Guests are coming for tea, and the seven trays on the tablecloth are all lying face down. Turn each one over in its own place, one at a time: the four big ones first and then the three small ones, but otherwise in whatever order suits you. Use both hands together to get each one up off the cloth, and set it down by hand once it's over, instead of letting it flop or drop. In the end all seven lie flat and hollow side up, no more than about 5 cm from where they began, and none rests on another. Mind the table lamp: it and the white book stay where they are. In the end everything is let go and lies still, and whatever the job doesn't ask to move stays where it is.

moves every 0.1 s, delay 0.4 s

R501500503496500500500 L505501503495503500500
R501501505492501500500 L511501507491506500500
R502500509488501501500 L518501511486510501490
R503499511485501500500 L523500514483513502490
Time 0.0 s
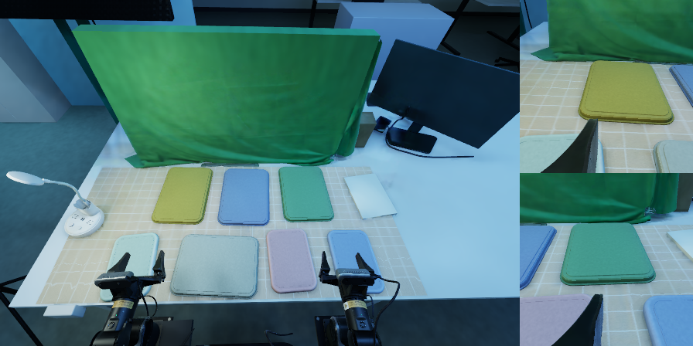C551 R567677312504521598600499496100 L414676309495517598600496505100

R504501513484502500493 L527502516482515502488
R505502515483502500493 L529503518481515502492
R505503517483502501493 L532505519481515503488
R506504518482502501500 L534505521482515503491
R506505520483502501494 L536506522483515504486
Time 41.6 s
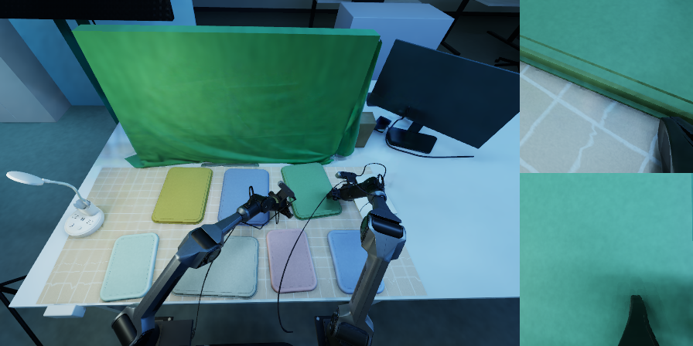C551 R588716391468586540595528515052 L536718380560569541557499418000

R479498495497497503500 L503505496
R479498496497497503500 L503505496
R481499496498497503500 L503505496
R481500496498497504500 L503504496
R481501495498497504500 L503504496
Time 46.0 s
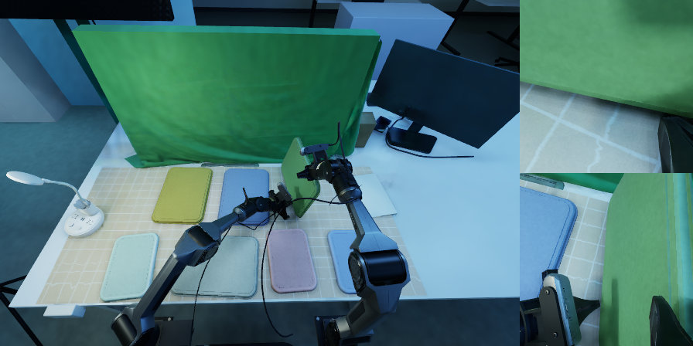C551 R550664384493578562597491522023 L536718380568561540545509411000

R508512502499504496500 L501493500502502499500
R512512503499505496500 L501493501
R517513503498506496500 L500493501
R517513504498505497500 L500494501
R516512504498504497500 L500494501
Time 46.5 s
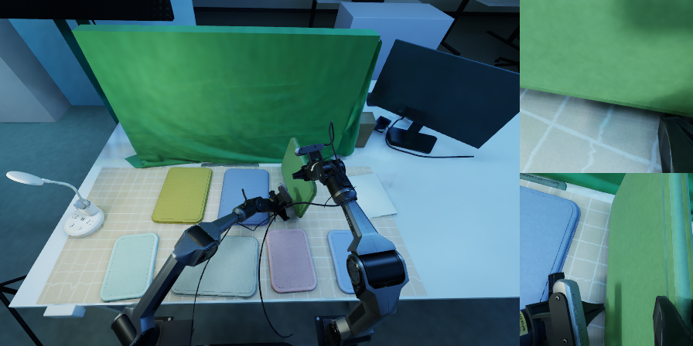C551 R546663383495578563597488522018 L537718379570560539542510410000

R515512504498503498500 L500495502
R514512504498503498500 L500496502
R514512504498503498500 L500496502
R514512504498503498500 L500496502
R512511504498502498500
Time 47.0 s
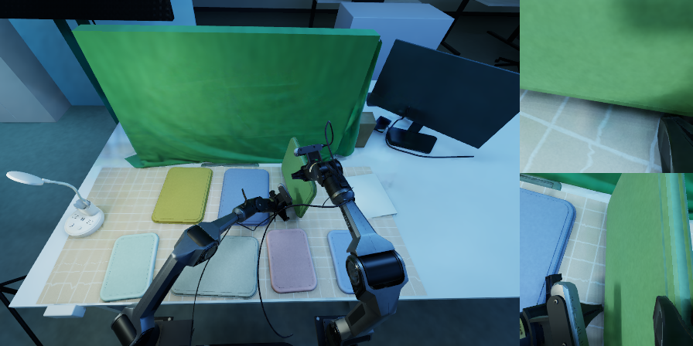C551 R547663383498577563597487519018 L537718379570560539542510410000

R509511503 L499505501
R505510502 L499506500
R501509501 L499506500
R498507500 L499506500
R496507500 L498506500
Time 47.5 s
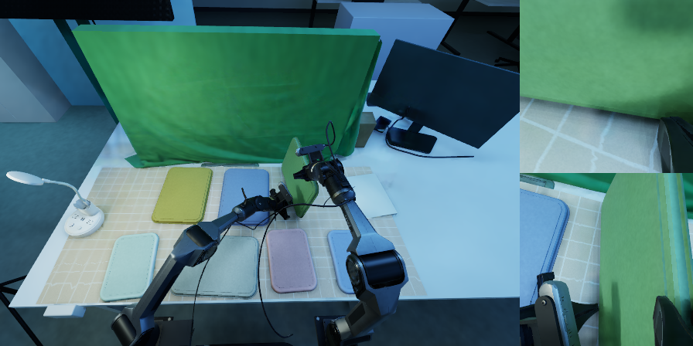C551 R550663384501577563597485517018 L537715379571559540542511410000

R496507500 L499505500
R496507500 L499504500
R496506500 L499502500
R496507499
R496507500
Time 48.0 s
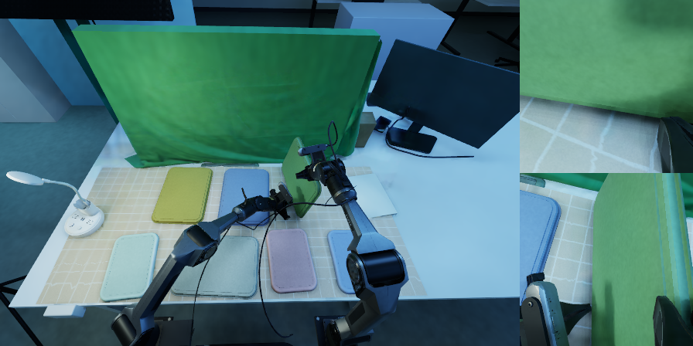C551 R552664384502578563597484516018 L537715379571559539542510410000

R496506500
R496507500
R496507500
R495506499 L498498502501501499500
R493506498 L497496503
R490506497499498500500 L494493505503503499500
R486506496499498499500 L492491507504503499500
R483506495 L487478508506505498515
R481505495499498499500 L483466509508506497515
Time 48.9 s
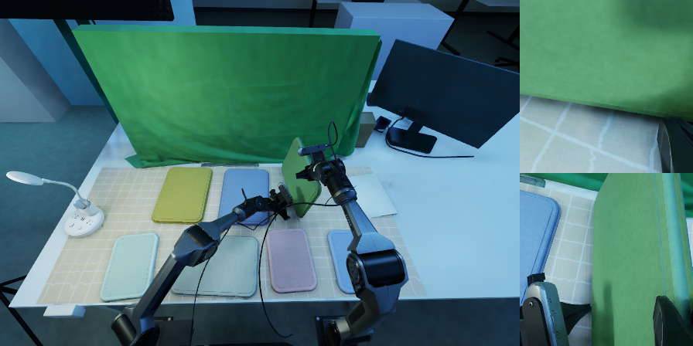C551 R552664384502578563597484516018 L537716380571558539541511409000

R485506495 L486468507506505497510
R487507496 L487465508508507496521
R488507496 L488463507509508495521
R490507496 L491471504508508497510
R490506496499500500500 L492467506510509495521
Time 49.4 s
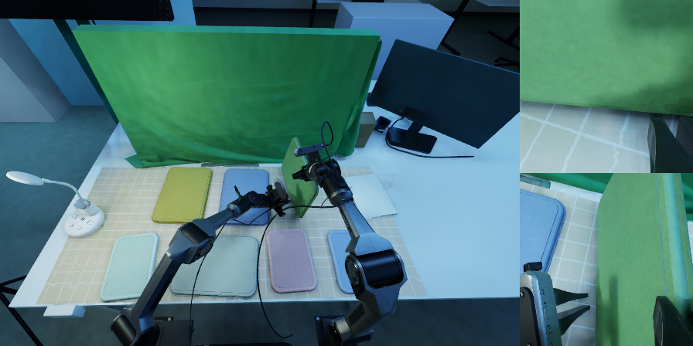C551 R548663384503577564597482518018 L532708383575553540536517408015

R490506497 L493462507512511494521
R490506496 L496456510517513492530
R491506496 L498453512519513490521
R490504496 L501464508515511492509
R489502497 L504480503510508494500
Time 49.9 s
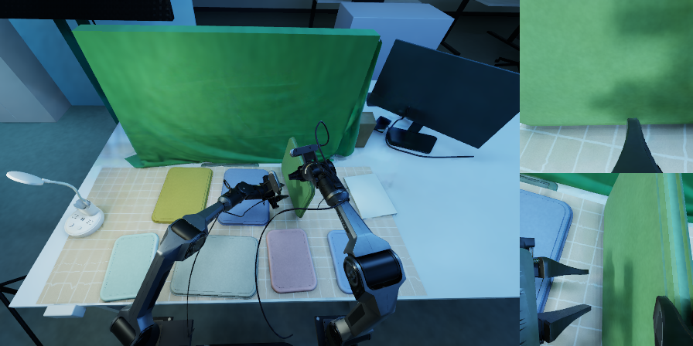C551 R544663383502576565597482518018 L528698386582545536527526407055

R488498497 L505492500504505497500
R488494497 L504497499502503498500
R489484498499500501500 L503498499
R491474498499500502500 L502499499
R493469499499500509500 L501498499
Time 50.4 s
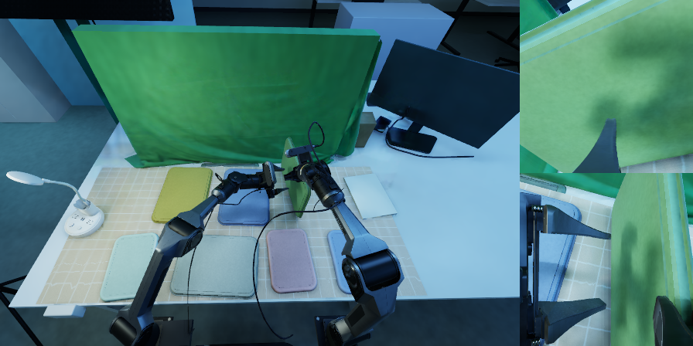C551 R540663382501576565597483518018 L529684390590530532518542411076

R494465500501500516500 L501498499
R495465504503499521500 L501498499
R496465507504499523500 L501498499
R501466509505499524500
R505467509505499524500
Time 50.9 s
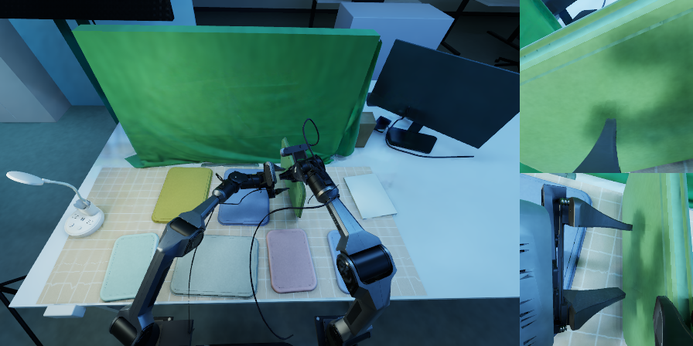C551 R536663380498583556598490518018 L529684390590530532517543411076

R508467510506499523500
R508467510506499523500
R508467511507499523500
R508468510507499523500
R508470510507499521500
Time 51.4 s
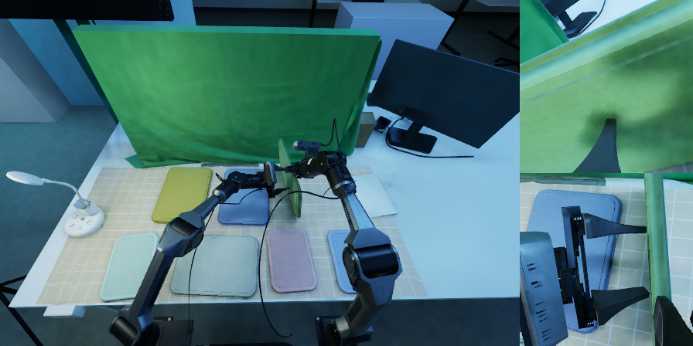C551 R538661381473582550596523515018 L529684390590529531517542411076

R508473509507499518500
R506475507507500513500
R504478506507500510500
R503481506507500508500
R504483506507500508500
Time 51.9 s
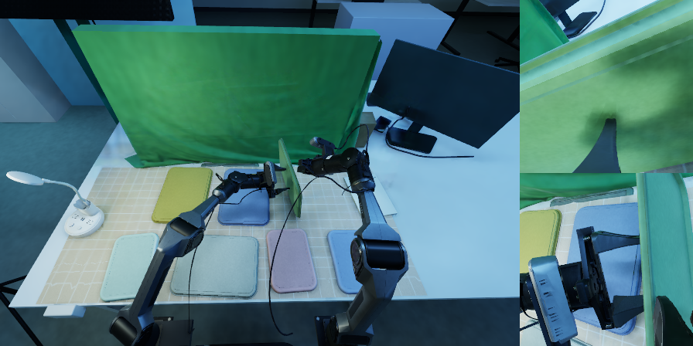C551 R541660383449572547584552512018 L529684390590529531517542411076

R504484506507500506500
R503481505508500503500
R503478504508501501500
R503476504509501500500
R503476504509501499500
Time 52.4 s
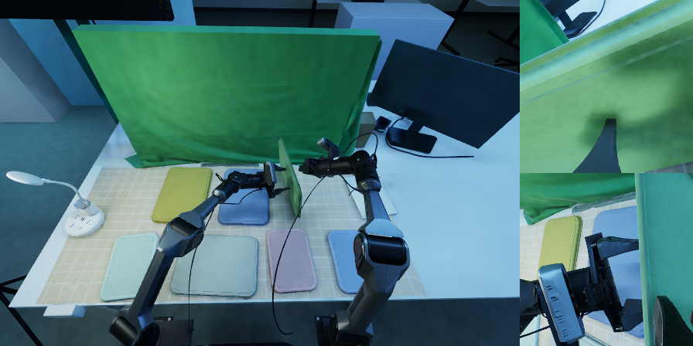C551 R542662384439565546576564511018 L529684390590529531517542411076

R503476504509501499500
R503475504509501499500
R503477504508501499500
R503481504507501499500
R502488504504501499500
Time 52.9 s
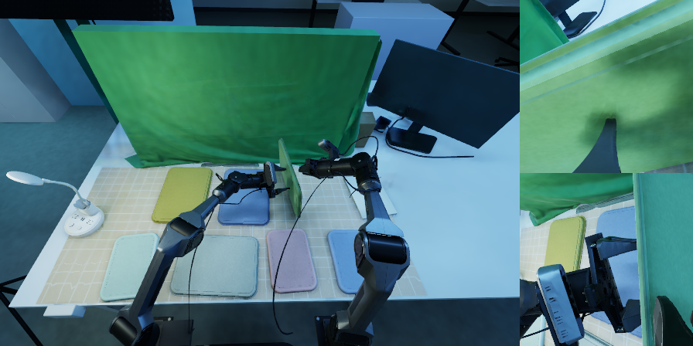C551 R542662384438564545575565511018 L529684390590529531517542411076

R501494503
R501498501
R500500500
hold
hold
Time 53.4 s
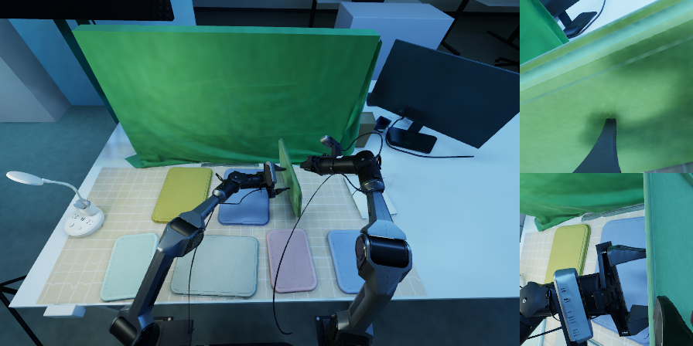C551 R542656385438561550576564515018 L529684390590529531517542411076

R493507500500500499518
R486513499500500499518
R484519498500500499516
R484523497499499499508
R490517497
R489511497
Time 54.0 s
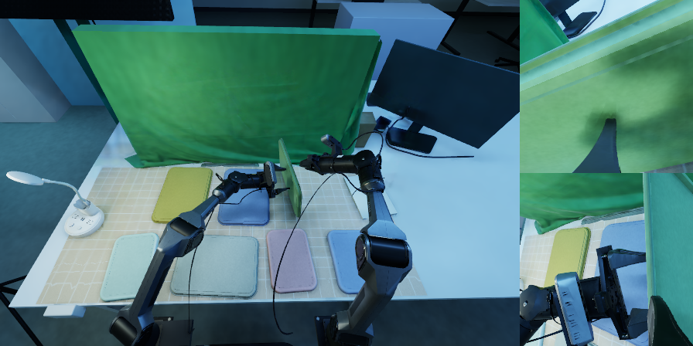C551 R542657386440561552576563514034 L529684390590529531517542411076

R488507497
R489506497
R488506496499499501492
R489507496499499501492
R489508496499499501495
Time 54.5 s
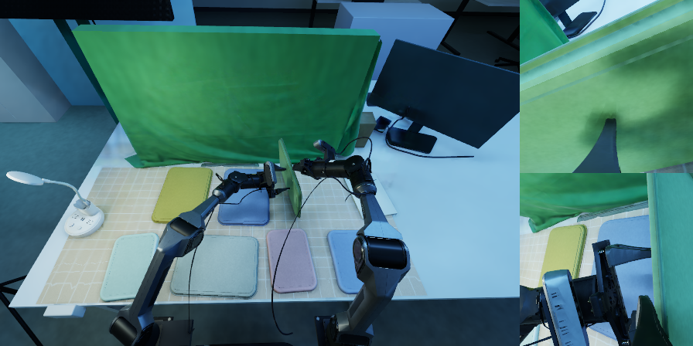C551 R538662385441562551577562514042 L529684390590529531517542411076

R488508496
R489507496
R492506497
R494505497
R496504497
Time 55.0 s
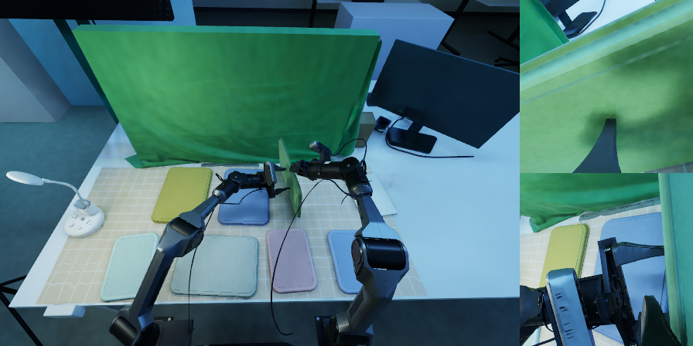C551 R534663385440561551577563514034 L529684390590529531517542411076

R496504497
R497504497499499500465
R497504497499499500465
R497504498499499500481
R497501498500499500492
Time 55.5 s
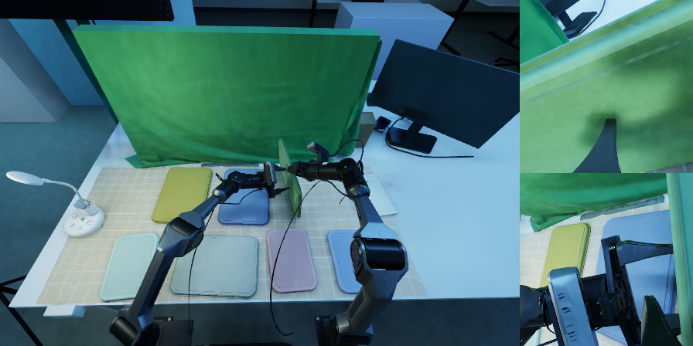C551 R533664385440561551577563514034 L529684390590529531517542411076

R497501498500499500492
R497501499500499500492
R497500499
R498500499
R498500499
